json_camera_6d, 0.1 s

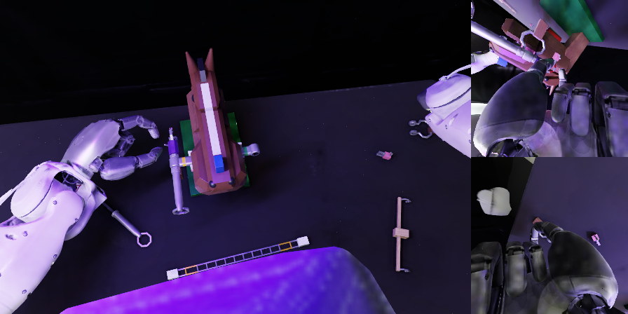R 458 -72 867, 52 46 72, -15 88 -46, 0, tips -41 -89 187, -40 -96 192, -27 -77 97, -7 -80 92, 12 -87 82. L -150 -28 739, 78 0 62, -25 -92 30, 19, tips -45 77 188, -43 109 193, -27 81 96, -7 82 90, 12 88 79. Camera 798, 0 -42 -91
{"right": {"position": [0.458, -0.072, 0.867], "rotation": [0.841, -0.131, -0.526, -0.148, 0.877, -0.456], "gripper": 0.000, "thumb": [-0.041, -0.089, 0.187], "index": [-0.040, -0.096, 0.192], "middle": [-0.027, -0.077, 0.097], "ring": [-0.007, -0.080, 0.092], "little": [0.012, -0.087, 0.082]}, "left": {"position": [-0.150, -0.028, 0.739], "rotation": [-0.570, 0.391, 0.722, -0.246, -0.920, 0.305], "gripper": 0.019, "thumb": [-0.045, 0.077, 0.188], "index": [-0.043, 0.109, 0.193], "middle": [-0.027, 0.081, 0.096], "ring": [-0.007, 0.082, 0.090], "little": [0.012, 0.088, 0.079]}}

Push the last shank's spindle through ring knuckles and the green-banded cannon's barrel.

{"right": {"position": [0.460, -0.073, 0.869], "rotation": [0.834, -0.144, -0.533, -0.131, 0.886, -0.445], "gripper": 0.000, "thumb": [-0.041, -0.088, 0.188], "index": [-0.040, -0.095, 0.192], "middle": [-0.027, -0.077, 0.097], "ring": [-0.007, -0.080, 0.092], "little": [0.012, -0.087, 0.082]}, "left": {"position": [-0.150, -0.028, 0.739], "rotation": [-0.570, 0.390, 0.724, -0.245, -0.921, 0.303], "gripper": 0.022, "thumb": [-0.045, 0.077, 0.188], "index": [-0.043, 0.109, 0.192], "middle": [-0.027, 0.081, 0.096], "ring": [-0.007, 0.082, 0.090], "little": [0.012, 0.088, 0.079]}}
